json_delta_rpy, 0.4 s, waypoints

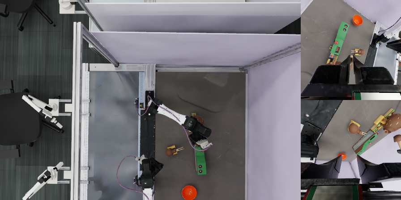R 78 -139 240, 32 23 -92, 60 70 38, 52. L 316 28 294, 14 -84 -52, -88 -35 33, 7. Camera 56 289 2009, -3 2 -100, 100 1 -3

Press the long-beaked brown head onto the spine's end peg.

{"right": {"position": {"x": -24.4, "y": 2.7, "z": -5.2}, "rotation": {"roll": 4.5, "pitch": -9.4, "yaw": -0.7}, "grip": 0.58}, "left": {"position": {"x": -55.0, "y": -40.0, "z": -35.1}, "rotation": {"roll": -1.5, "pitch": 12.3, "yaw": -11.6}, "grip": 0.00}}
